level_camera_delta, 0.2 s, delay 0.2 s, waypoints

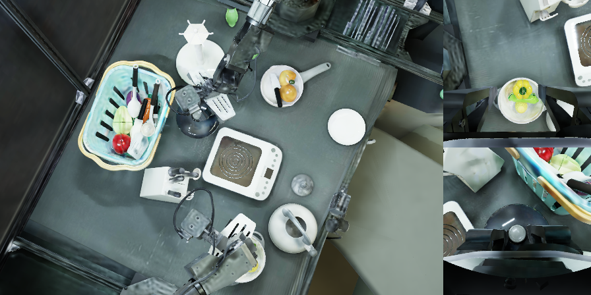R -77 1186 344, -47 83 -30, -55 -1 83, 24. L -14 1106 9, -22 97 11, 57 4 82, 55. Camera 1280, -1 98 21, 100 1 0

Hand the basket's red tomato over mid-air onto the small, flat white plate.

R533477459498483501476 L451453531508476497501
